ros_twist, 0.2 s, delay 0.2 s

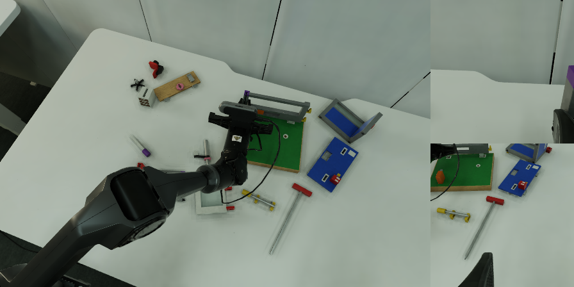R 114 -284 281, 84 14 -53, 15 -99 -3, 100. L 565 47 89, 97 9 -23, 9 -100 -1, 14. Camera 164 -1 733, 38 13 -92, 31 -95 0

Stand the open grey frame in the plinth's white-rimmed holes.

right_twist: {linear: {x: 0.000, y: 0.000, z: 0.000}, angular: {x: 0.00, y: 0.00, z: 0.00}}
right_gripper: {position: 0.100}
left_twist: {linear: {x: 0.000, y: -0.001, z: 0.000}, angular: {x: -0.02, y: 0.01, z: 0.00}}
left_gripper: {position: 0.000}
